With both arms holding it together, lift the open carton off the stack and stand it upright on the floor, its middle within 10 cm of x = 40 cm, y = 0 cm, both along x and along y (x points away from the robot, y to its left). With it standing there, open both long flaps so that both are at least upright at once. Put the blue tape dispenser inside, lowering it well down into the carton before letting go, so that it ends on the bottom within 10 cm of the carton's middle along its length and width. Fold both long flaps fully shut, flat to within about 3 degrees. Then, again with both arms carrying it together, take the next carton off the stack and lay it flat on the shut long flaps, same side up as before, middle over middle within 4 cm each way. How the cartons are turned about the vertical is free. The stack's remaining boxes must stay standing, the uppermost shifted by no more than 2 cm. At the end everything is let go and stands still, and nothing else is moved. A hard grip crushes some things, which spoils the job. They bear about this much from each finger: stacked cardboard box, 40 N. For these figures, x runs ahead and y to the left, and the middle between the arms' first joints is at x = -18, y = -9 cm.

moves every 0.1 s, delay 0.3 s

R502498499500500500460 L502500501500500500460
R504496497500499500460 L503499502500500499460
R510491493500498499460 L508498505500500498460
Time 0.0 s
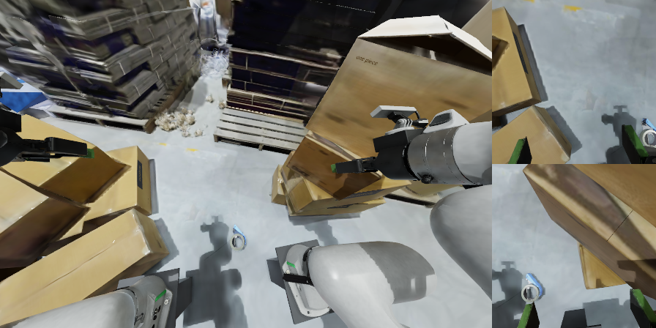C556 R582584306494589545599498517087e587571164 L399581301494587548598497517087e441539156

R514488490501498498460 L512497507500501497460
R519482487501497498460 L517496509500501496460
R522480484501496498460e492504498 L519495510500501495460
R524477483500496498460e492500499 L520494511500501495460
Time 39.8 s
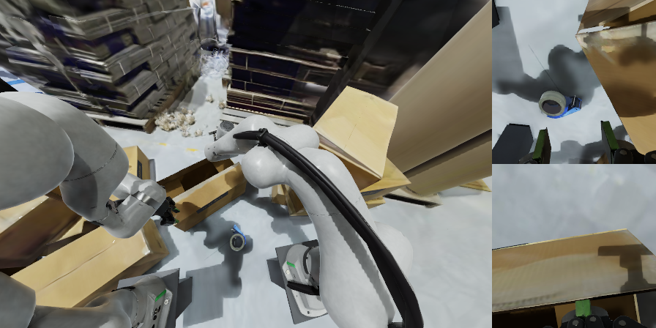C556 R471700402482596523580500559000e530572304 L430697291529595488476519595053e431529266

R481503527 L528509499496510510500
R491499513 L529509499496511509500
R501495501 L529509500496511509500
R515487486499501498500 L526508500496510508500
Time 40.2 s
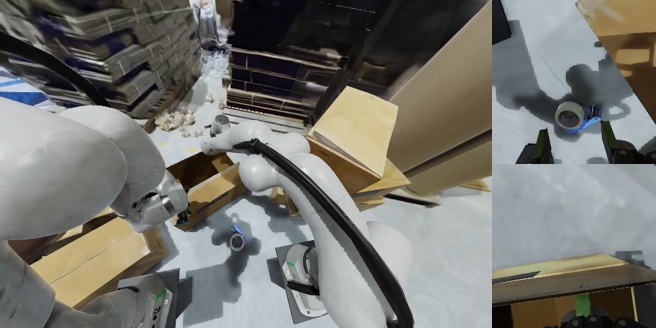C556 R463698413481595526580500560000e529581306 L445701290514597478490524597053e445533267

R521483480498500497500 L523507500496509508500
R526480478496500497500 L520507499497507507500
R527481480496500496500 L519507500498507506500
R524485483496500496500 L517507499498507504500
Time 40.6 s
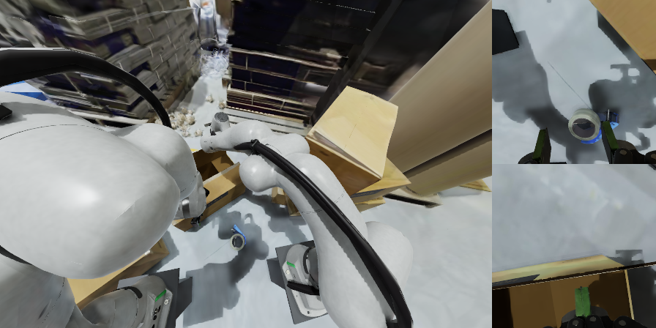C556 R466694411482595524581500559000e530578306 L459705290497596471503529596053e461537265

R523484483496500496500 L516508499499507503500
R524482483495500496500 L516510499499507502500
R528480482495500496500 L517511497500507502500
R517487489497500497500 L511507498500504501500
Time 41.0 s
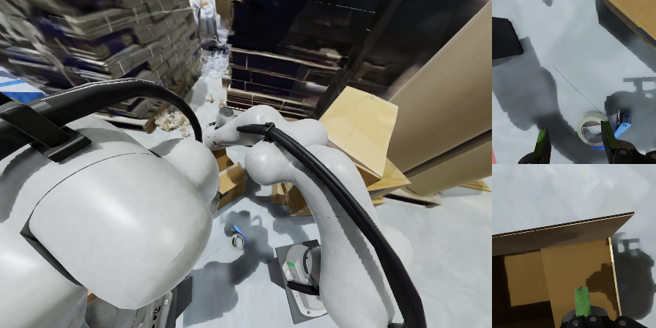C556 R475687405486597519581500559000e532565303 L466707289488594469510532594053e470541262

R516490489498500497500 L514511497501506499500
R518489487497500497500 L518516495502509497500
R518487488497500497500 L526524491503511497500
R510489493 L525525490503512496500
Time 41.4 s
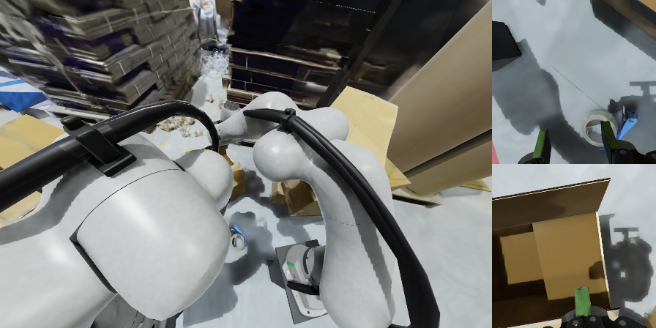C556 R483681399490599514581500559000e536554300 L472711288484594470518532593053e476545261

R502500498 L524523492503512496500
R501503500 L524523493503511495500
L524524493503511495500
L524524492503511495500
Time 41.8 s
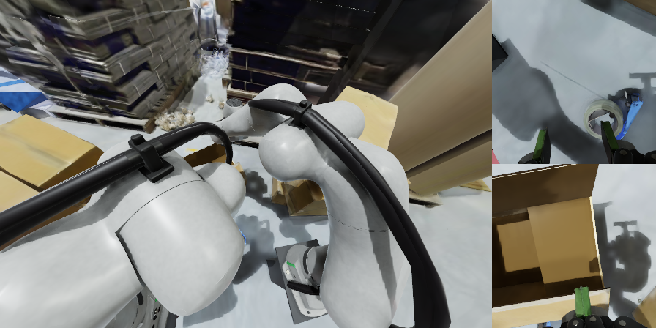C556 R488676395492599511581500559000e537549298 L482720284484596476535528589053e481551261

L524523492503512496500
L525523492504512496500
L525524492504511496500
L524524492503511495500
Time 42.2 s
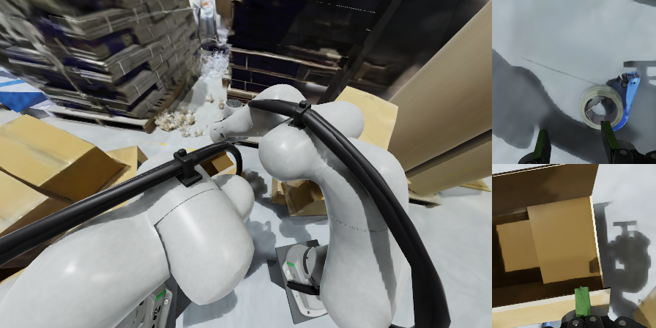C556 R488677395492599511581500559000e537549298 L492729280487598482551522583053e486560262

L524523493503512495500
L525523493503512495500
L525523492503511496500
L526524492503511496500
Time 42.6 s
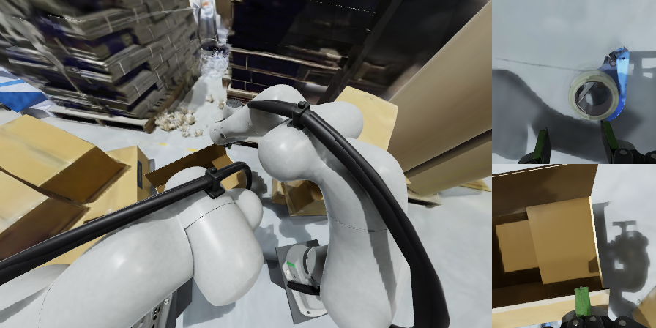C556 R488677396493599511581499559000e537550298 L502739276490599489566515573053e491569261

L525523493503512496500
L524523492503511495500
L523524494503510496500
L522525495503509496500
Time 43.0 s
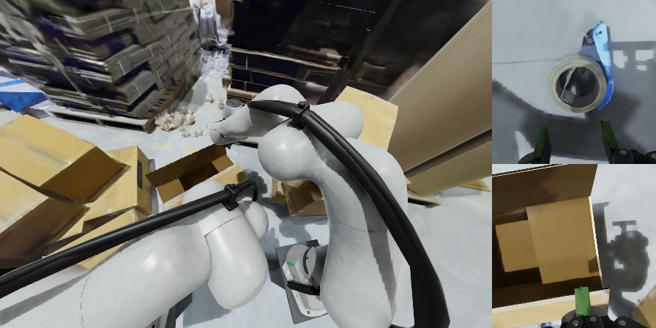C556 R489677396493599511581499559000e537550298 L513748272494600494579508561053e496579258

L519526497502507497500
L514523499502504498500
L510517501501503499500
L508513502
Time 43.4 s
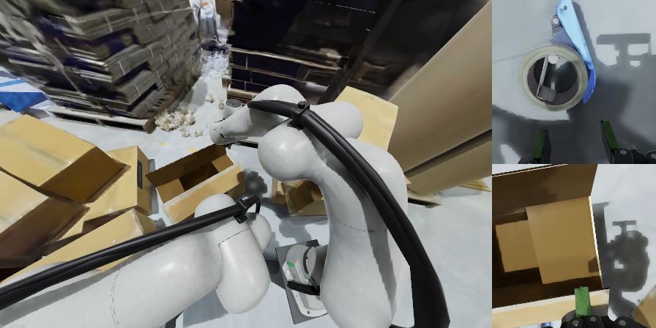C556 R489677396493599511581499559000e537550298 L522758269499600498587502549053e499590254

L505512501
L503512502
L503510502
L503506501
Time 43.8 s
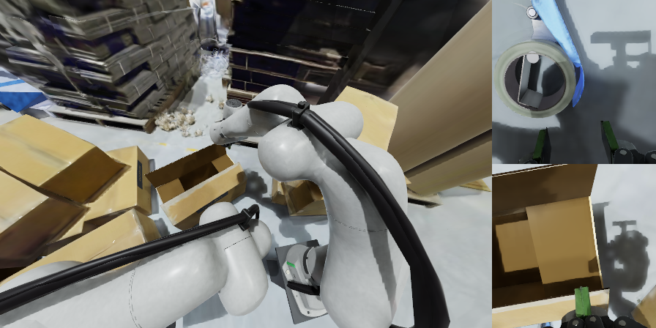C556 R489677396493599511581499559000e537550298 L526765268500600499589500546053e501598252

L503505502
L502506502
L502507502
L501505501
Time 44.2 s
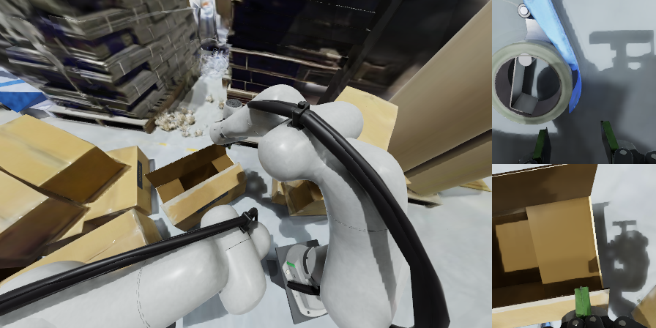C556 R489677396493599511581499559000e537550298 L527768268500600499589500546053e500602252

L501503501
L501502501
L501501501
hold
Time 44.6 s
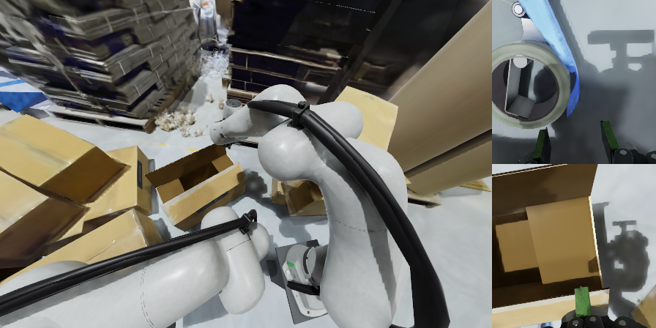C556 R489677396493599511581499559000e537550298 L527771269500600499589500546053e500604251

hold
hold
hold
hold
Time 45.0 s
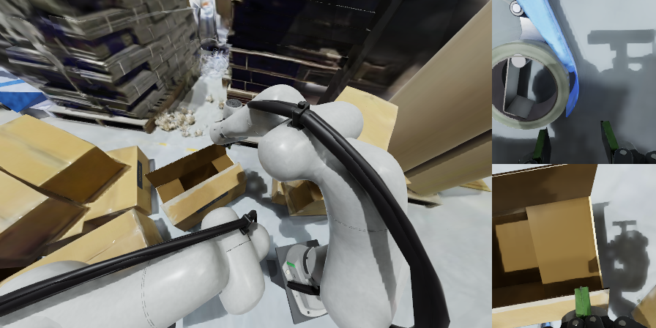C556 R489677396493599511581499559000e537550298 L528771269500600499589500546053e500604251

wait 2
L497503505
L495506509
L491512517
L491516519
L494512514
L498513507
L499513503
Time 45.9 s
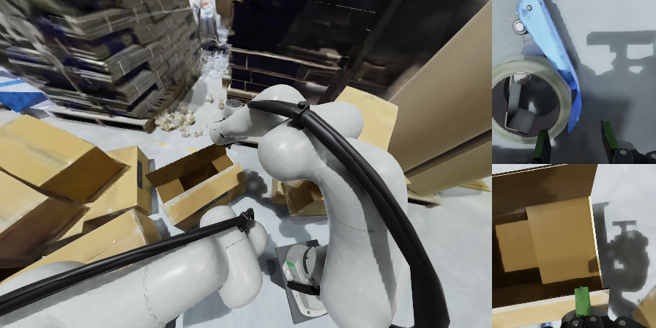C556 R489677396493599511581499559000e537550298 L525774273500600500589500546053e499607253

L499514503
L499512503
L501509501
L500509500
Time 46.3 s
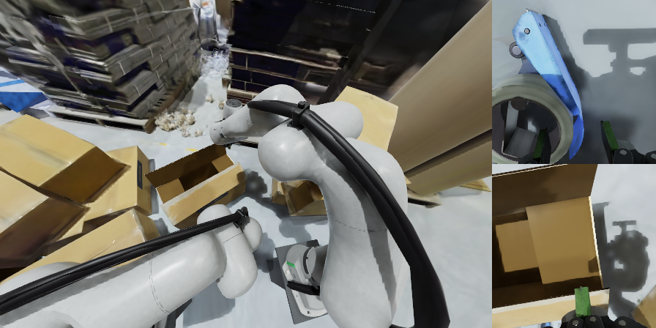C556 R489677396493599511581499559000e537550298 L523779277500600499589500546053e497612255

L500510500
L501508500
L501507500
L500507500
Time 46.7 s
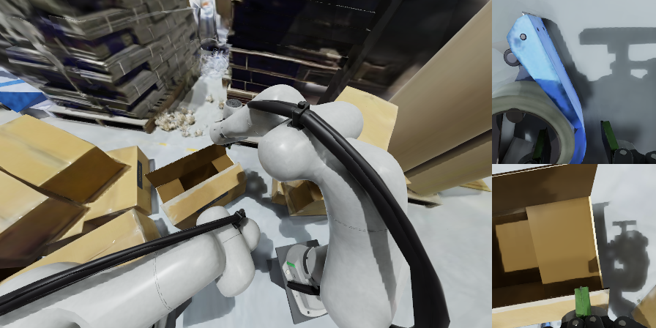C556 R489677396493599511581499559000e537550298 L523783277500600499589500546053e495616255

L500507500
L500504500
hold
hold
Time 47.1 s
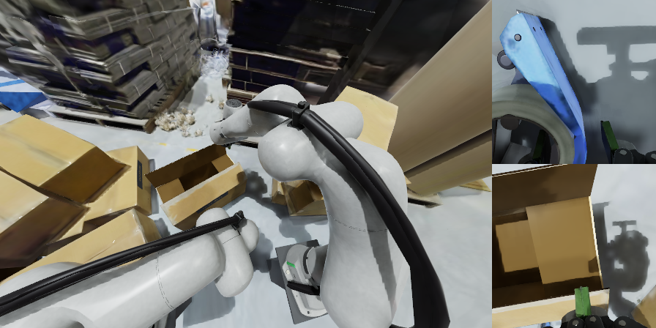C556 R489677396493599511581499559000e537550298 L523785277501600499589500546053e495618255

hold
L500500500500500499460
L500500500500500499460
L499501500500500500460
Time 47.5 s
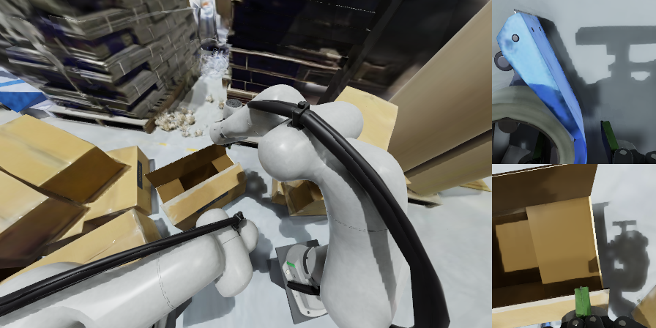C556 R489677396493599511581499559000e537550298 L523785277501600499589500546053e495619255

L500501499500500500461
L502500501500500499470
L501500501500500500473
L499500500500500500473
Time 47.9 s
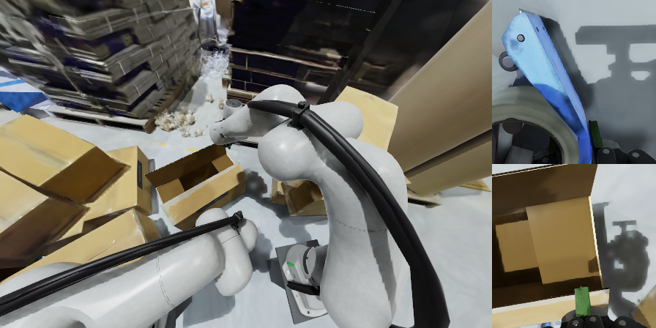C556 R489677396493599511581499559000e537550298 L523785277501600499589500546028e494619255

L500500499500500500473
hold
hold
hold
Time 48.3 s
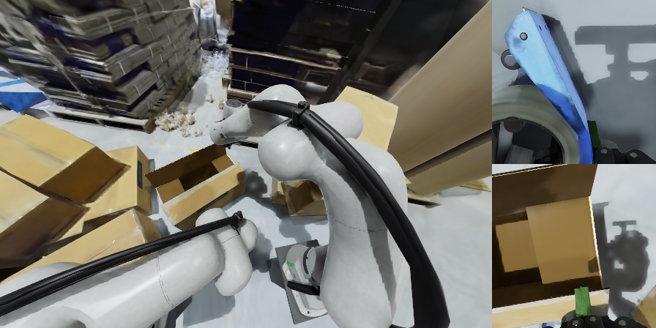C556 R489677396493599511581499559000e537550298 L523786277501600499589499546028e494619255

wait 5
L500496500
L500492500
L498482500
L496476499
L490469498
L486466497
L487472497
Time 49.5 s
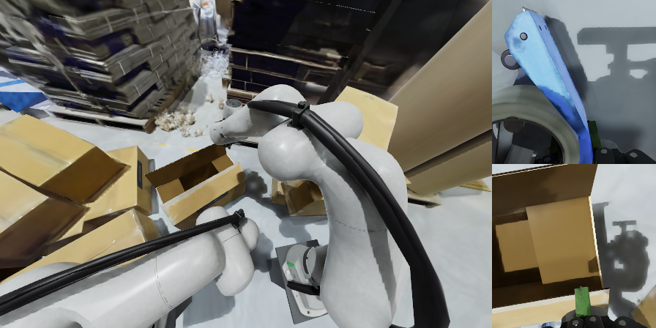C556 R489677396493599511581499559000e537550298 L523781277501600500589499546028e495615256

L485473497
L482474497
L478469496
L478468497
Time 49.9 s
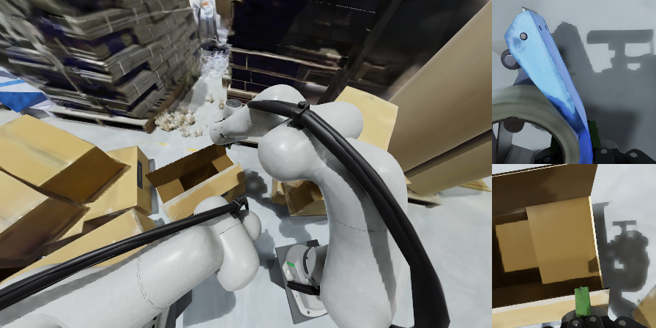C556 R489677396493599511581499559000e537550298 L518769276501600499589499546028e495600260

L479470496
L478471496
L486481497
L487480498
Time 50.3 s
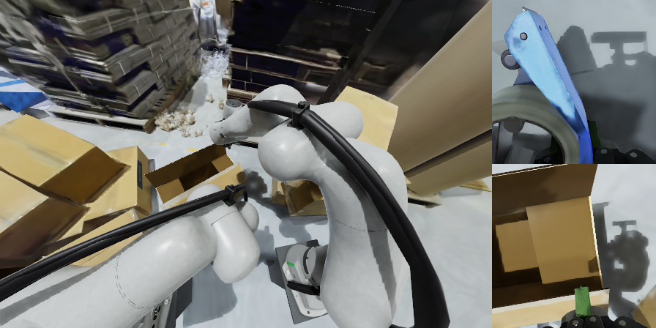C556 R489677396493599511581499559000e537550298 L509758276501600500589500546028e493591264

L485477497
L478468496
L485478498
L488481501
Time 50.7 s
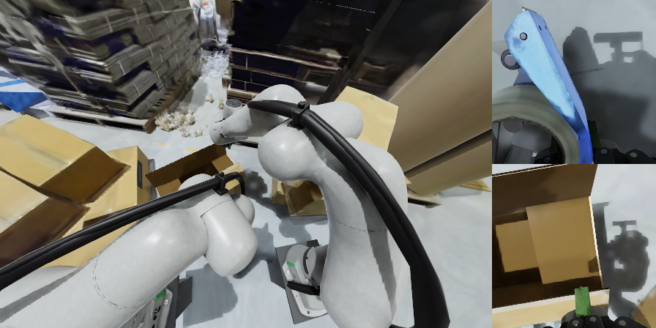C556 R489677396493599511581499559000e537550298 L503749275501600500589499546028e490582267

L486479503
L480468503
L486477502
L489481504500499500490
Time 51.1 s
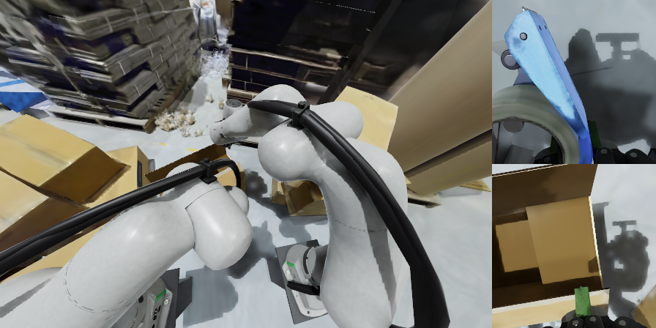C556 R489677396493599511581499559000e537550298 L496740274501600500589499546028e486573269

L489479507
L483468511500498500490
L487477507
L489482507
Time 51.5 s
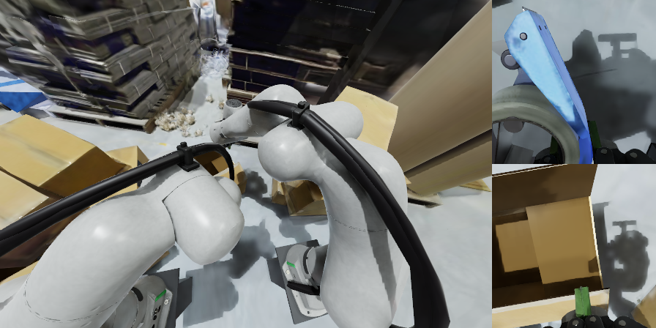C556 R489677396493599511581499559000e537550298 L490731276501600500588499547028e480564271

L489480509500499500490
L484469514
L487477509
R501504499499500499500 L490481508499499500490
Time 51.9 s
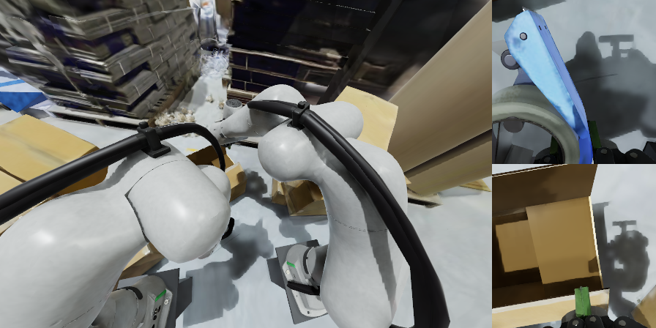C556 R489677396493599511581499559000e537550298 L484721280501600500587499549028e474554271

R501508499 L489479509499498500490
R501511499498500499500 L484468515
R500507500 L487477510
R500511499498500499500 L489481508500499500490
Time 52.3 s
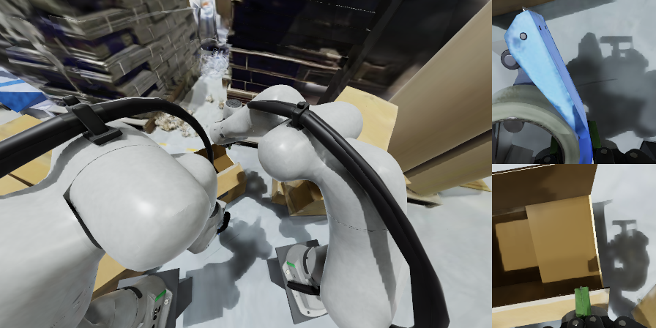C556 R489678395494599510581499559000e537550298 L479712284501600500586499550028e467545268

R501516499497500498500 L489480509
R501523498497500498500 L483469515500498500490
R500514501 L488478509
R501514499498500498500 L489483511500499500490
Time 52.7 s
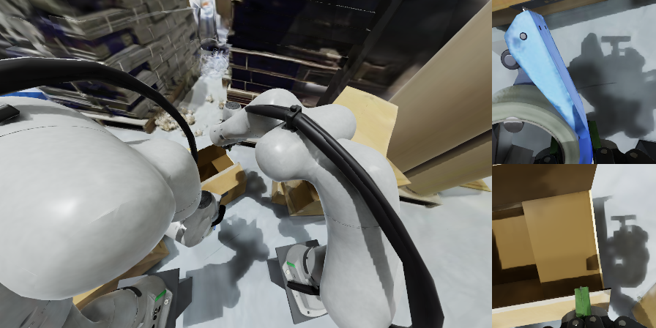C556 R489682395495600508581499559000e536553299 L473702288501600500585499552028e459535264

R501519498496500498500 L489482515
R501524498496500497500 L486478518500499500490
R501526500497500498500 L485479520499499500490
R502526497497500498500 L485485523
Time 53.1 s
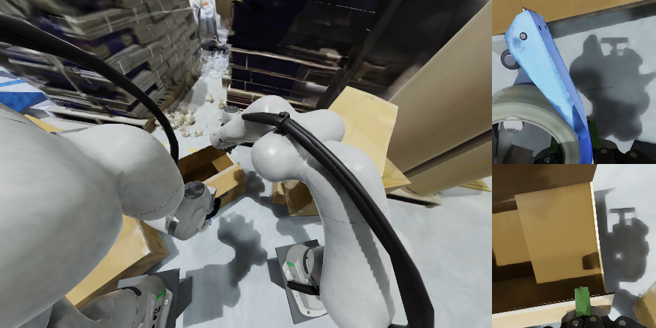C556 R490689394498600504580499559000e534558302 L468694293501600500584499554028e452528258

R503532496 L485488530500499500490
R503535496 L486490532
R503533496 L487494531499499500490
R503532495 L487495532
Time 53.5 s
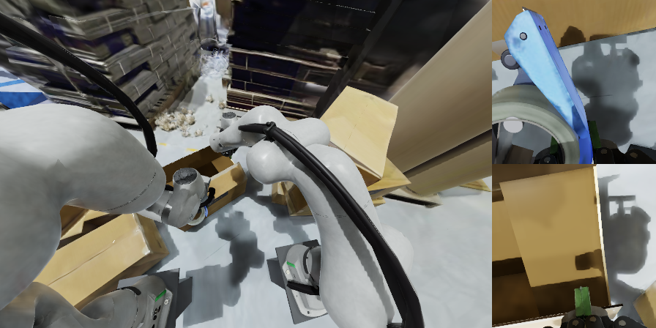C556 R491701392502600499580499559000e533567305 L462686302501600500583499555028e445523254

R505520492 L487495532
R508508488499500500500 L487495532500499500490
R512486482497500499500 L488496529
R515475478496500498500 L489496528
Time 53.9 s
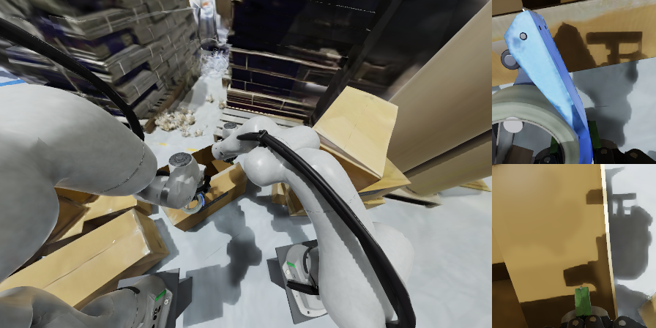C556 R493715390503600499580498559000e532574307 L456683315502600500582499557028e442524256

R512477482497500498500 L492496521
R514481481498500498500 L492496521500499501490
R516482479497500498500 L490496523
R516481479497500498500 L491497522
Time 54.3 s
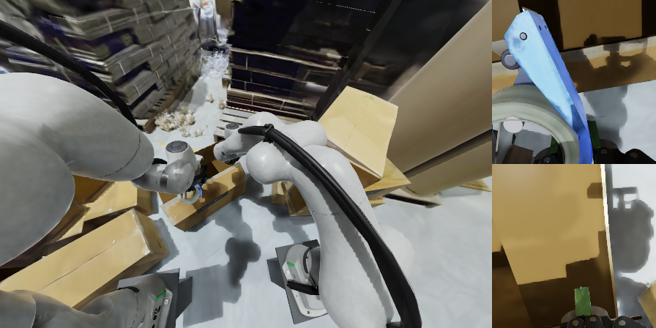C556 R498710384504600495581499559000e533567305 L451681326502600500582499558028e440525259

R515480479497500498500 L490496524
R517485476497499497500 L489496526499499500490
R521488472496500497500 L488495528
R521489472496500497500 L491496523
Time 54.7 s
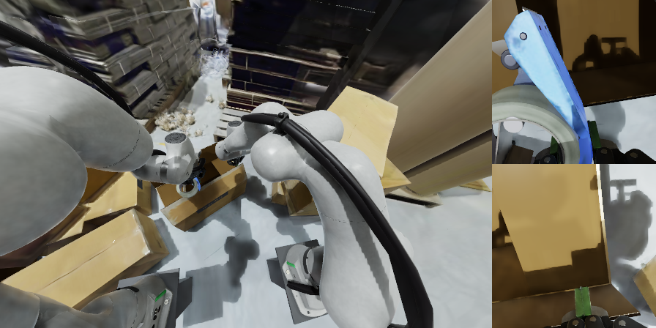C556 R503702376507599491581499559000e535557301 L448680334501600500581499559028e439527262

R522495472496500497500 L495498514
R521499471497499497500 L497498510
R521503471497500498500 L498499506
R521505472497500498500 L499499503
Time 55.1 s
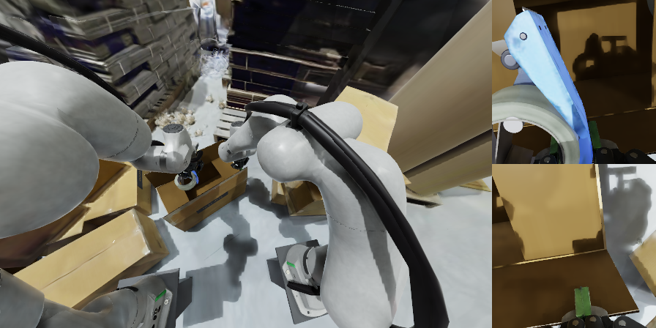C556 R513698364512598485581499559000e537549297 L444678344501600499580499559028e438529265

R521509473497500497500
R517510477497499498500
R511507485
R508507489499500499500
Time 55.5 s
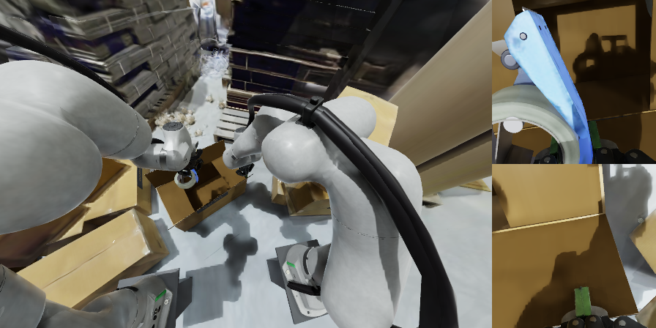C556 R520700354515597480581499559000e538546295 L443678345501600499580499560028e438529266

R508508489498500499500
R508509488
R506507491499500499500
R504505493
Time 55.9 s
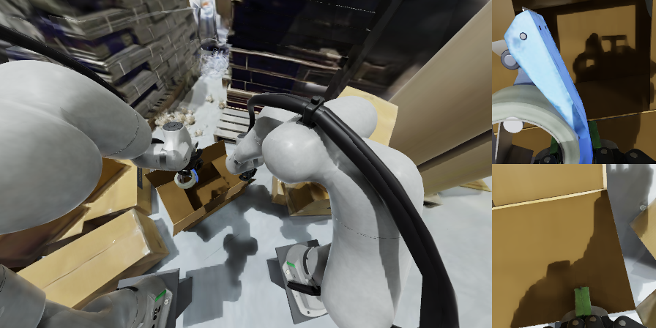C556 R525703347518596478580499559000e538545295 L443678345501600499580499559028e438529266

R503505494
R503505495499500500500
R503505494
R502505495
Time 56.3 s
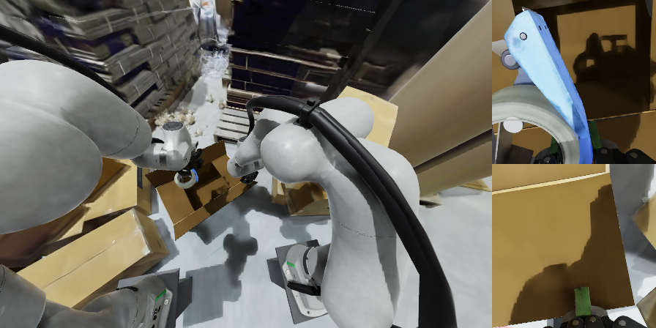C556 R528706344519595476581499559000e538546295 L443678345501600499580499559028e438529266

R502504495499500500500
R501502497
hold
hold
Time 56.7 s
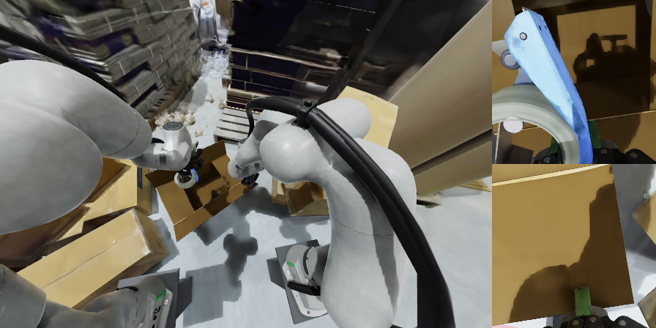C556 R529708342520595475581499559000e538547296 L443678345501600499580500559028e438529266

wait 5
R501496498 L502503501
R502492497 L503506503
R504484495 L507513506
R506479493 L510518508
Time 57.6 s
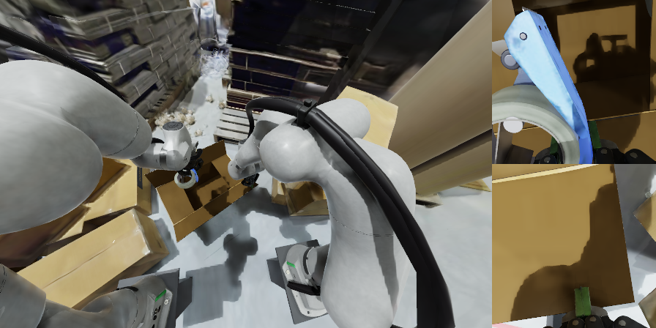C556 R529708342520595474581499559000e538547296 L443678345501600499580500559028e438530266

R510482489 L514525510
R512489486 L516528512
R515501483 L516529513
R515506483 L516528513
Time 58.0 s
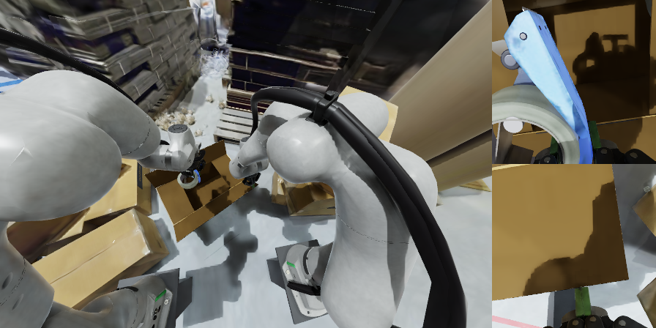C556 R531701339519595474581500559000e540542293 L446684347501600499581500559028e440534270

R511512487 L513529511
R506516493 L512530510
R501522499 L508532506
R500526502 L506532504
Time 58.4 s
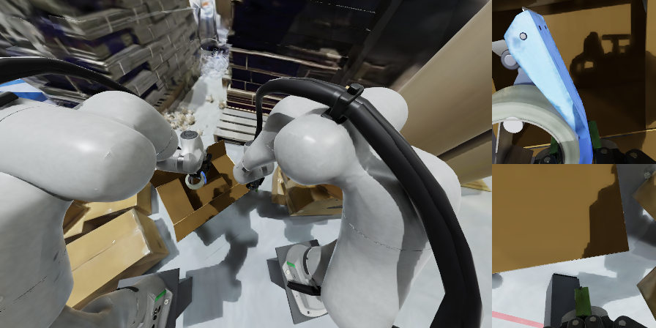C556 R536701332520595474581499559000e542539291 L452696352501600499581500559028e444543278

R498521503 L502533502
R498514503 L501534502
R499506502 L501535502
R500502502 L501534502
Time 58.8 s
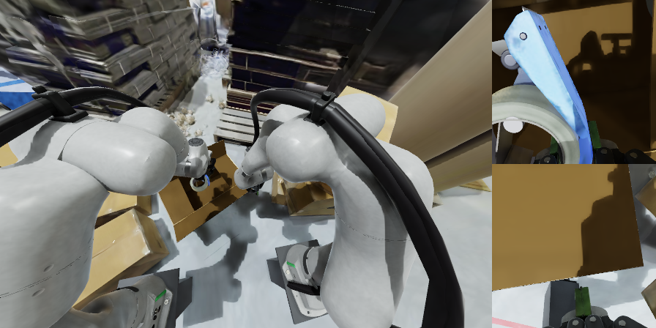C556 R537710331520595474581499559000e540544294 L455709354501600499581500559028e446554285

L502534501
L501534501
L501534501
L501534502
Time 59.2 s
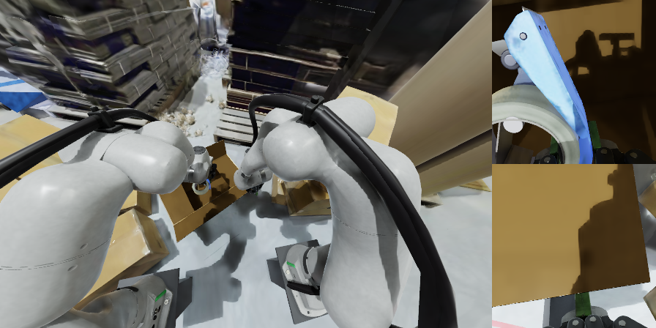C556 R537712331520595474581499559000e539546296 L455723354500600499581500559028e447566290

L502534502
L502534502
L501535501
L501534501
